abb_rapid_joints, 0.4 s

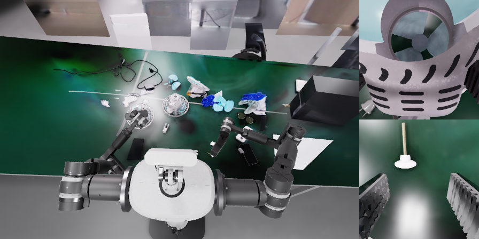R joints -35 57 15 -109 60 94 16, 354 -265 69, 0 1 -100, 82 -57 0, 51. L joints -108 -90 133 -109 14 105 -52, 584 295 133, 50 13 -86, 25 -97 0, 77. Camera -164 -32 1336, 52 2 -86, 4 -100 0
T_ROB_R: MoveAbsJ [-35.4,57.4,15.1,-108.6,60.5,93.8,15.5], vmax, fine, tool0;
T_ROB_R: g_MoveTo 51.4;
T_ROB_L: MoveAbsJ [-108.5,-90.2,132.9,-108.9,14.0,105.2,-52.3], vmax, fine, tool0;
T_ROB_L: g_MoveTo 77.1;

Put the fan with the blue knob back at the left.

T_ROB_R: g_MoveTo 51.8;
T_ROB_L: MoveAbsJ [-107.1,-89.7,133.3,-108.1,14.9,103.1,-52.8], vmax, fine, tool0;
T_ROB_L: g_MoveTo 37.5;
